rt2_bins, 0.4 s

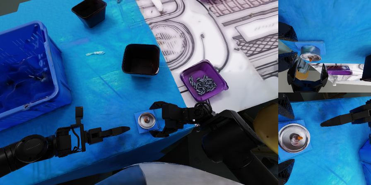R 218 35 51, 0 71 -71, 100 0 0, 92. L 170 132 51, 27 -84 -47, 14 -45 88, 24. Camera 145 40 649, 32 7 -94, 5 -100 -6

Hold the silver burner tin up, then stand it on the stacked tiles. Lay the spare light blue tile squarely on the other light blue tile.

0 128 119 143 128 128 128 0 128 128 128 128 128 128 185
